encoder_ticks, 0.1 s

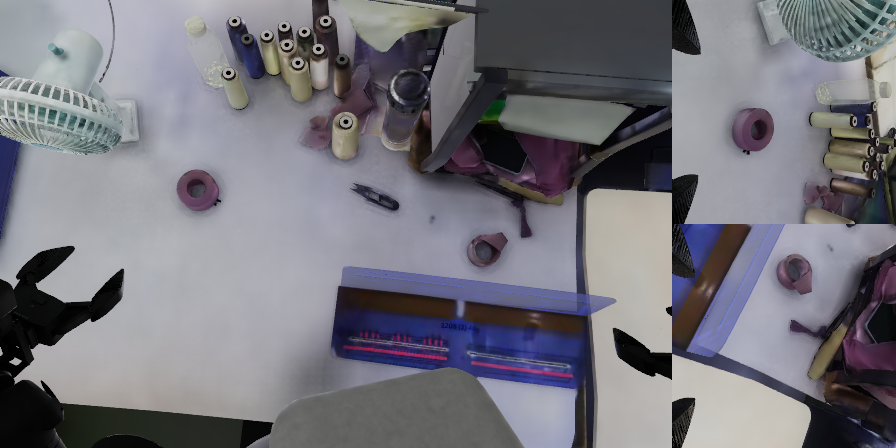R joints 28 -26 -45 -145 31 70 97, 267 -443 191, 50 23 -83, 41 -91 0, 92. L joints 29 8 55 -139 -2 48 -72, 301 446 178, 78 -27 -57, -32 -95 0, 92. Camera 182 38 980, 25 2 -97, 8 -100 0
2362,1757,1532,394,2402,2840,3150,92,2374,2142,2678,469,2026,2596,1233,92

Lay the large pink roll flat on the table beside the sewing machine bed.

2362,1757,1532,394,2402,2840,3150,92,2286,2154,2554,512,1980,2681,1321,92
